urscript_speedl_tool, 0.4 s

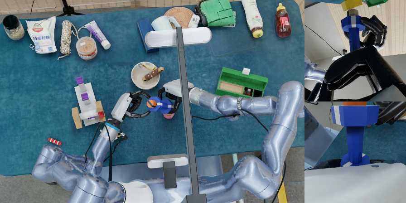R 53 1358 486, -49 71 -50, -57 17 80, 53, tips -8 88 125, -23 130 146, -25 79 89, -39 79 74, -58 82 68. L -9 1308 474, 100 -9 -2, -1 -29 96, 37, tips 4 93 124, 24 123 145, 24 77 86, 39 75 74, 56 75 66. Camera 1474, 0 94 35, 100 0 0

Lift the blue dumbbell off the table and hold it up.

speedl(in_tool([0.000, 0.000, 0.000, 0.00, 0.00, 0.00]), a=5) # right
rq_move(243) # right
set_thumb([0.000, 0.000, 0.000]) # right
set_index([0.000, 0.000, 0.000]) # right
set_middle([0.000, 0.000, 0.000]) # right
set_ring([0.000, 0.000, 0.000]) # right
set_little([0.000, 0.000, 0.000]) # right
speedl(in_tool([0.011, 0.000, 0.031, 0.01, 0.00, -0.02]), a=5) # left
rq_move(142) # left
set_thumb([0.000, 0.000, 0.000]) # left
set_index([0.000, 0.000, 0.000]) # left
set_middle([0.000, 0.000, 0.000]) # left
set_ring([0.000, 0.000, 0.000]) # left
set_little([0.000, 0.000, 0.000]) # left
